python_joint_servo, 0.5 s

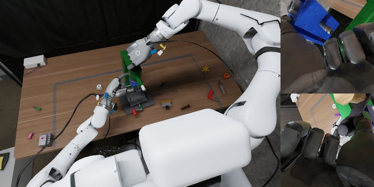R joints 59 -50 -100 -103 -51 56 -8, 490 -14 353, 58 6 -81, 12 -99 1, 38, tips -65 -138 233, -61 -187 234, -30 -144 134, -9 -147 131, 10 -154 122. L joints 50 55 41 -113 -8 -12 15, 480 4 207, 5 -94 -33, 100 6 -1, 74, tips -70 127 225, -73 220 225, -30 153 127, -9 155 124, 10 161 115. Camera -82 119 993, 52 -14 -84, -27 -96 0
right.servo_j([1.031, -0.874, -1.741, -1.797, -0.895, 0.983, -0.144])
right.gripper.move(0.038)
right.move_thumb(-0.065, -0.138, 0.233)
right.move_index(-0.061, -0.187, 0.234)
right.move_middle(-0.030, -0.144, 0.134)
right.move_ring(-0.009, -0.147, 0.131)
right.move_little(0.010, -0.154, 0.122)
left.servo_j([0.868, 0.952, 0.719, -1.964, -0.147, -0.212, 0.259])
left.gripper.move(0.074)
left.move_thumb(-0.070, 0.127, 0.225)
left.move_index(-0.073, 0.220, 0.225)
left.move_middle(-0.030, 0.153, 0.127)
left.move_ring(-0.009, 0.155, 0.124)
left.move_little(0.010, 0.161, 0.115)

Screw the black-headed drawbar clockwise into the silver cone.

right.servo_j([1.004, -0.839, -1.706, -1.741, -1.003, 1.039, -0.282])
right.gripper.move(0.000)
right.move_thumb(-0.061, -0.147, 0.231)
right.move_index(-0.058, -0.179, 0.232)
left.servo_j([0.868, 0.948, 0.722, -1.956, -0.143, -0.216, 0.260])
left.gripper.move(0.033)
